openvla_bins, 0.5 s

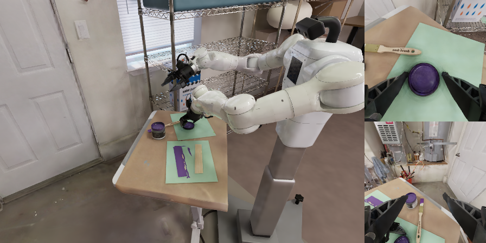R -82 -183 1091, -76 64 -13, -52 -46 72, 84. L 40 15 1173, -25 53 81, 83 -32 47, 84. Camera 666, 0 -84 -54

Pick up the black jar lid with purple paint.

128 128 128 128 128 128 255 128 129 129 128 128 129 166
